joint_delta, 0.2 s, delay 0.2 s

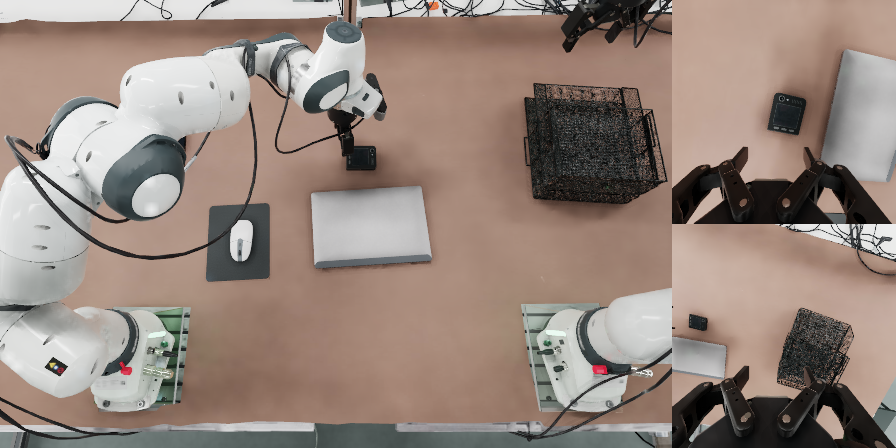R joints 1 1 6 -104 -1 102 -6, 550 -466 371, -6 -1 -100, 23 -97 0, 88. L joints -33 48 -14 -79 8 122 30, 511 25 76, -9 0 -100, -98 -20 8, 88. Camera -48 35 1022, 32 1 -95, -1 -100 -1

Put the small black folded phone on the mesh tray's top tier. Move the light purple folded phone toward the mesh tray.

R524492524449510550456500 L548422507376459555459500
